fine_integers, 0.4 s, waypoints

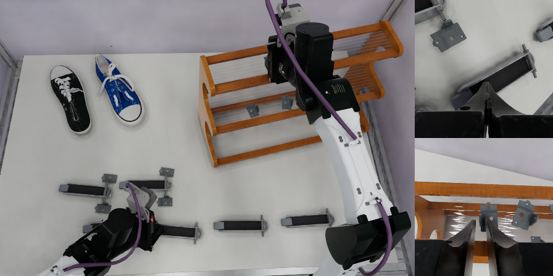R 512 -194 320, 85 21 -49, 24 -97 0, 16. L 191 78 34, 50 -64 -58, -50 -76 42, 0. Camera 7 2 1003, 41 -5 -91, -4 -100 4
51219,-19393,31963,-25864,-3190,-15180,1591,19138,7758,3373,23114,-4355,9118,0

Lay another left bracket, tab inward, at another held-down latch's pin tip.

51302,-19392,31752,-25933,-3206,-15059,1682,18648,8206,2508,23453,-4398,8777,0
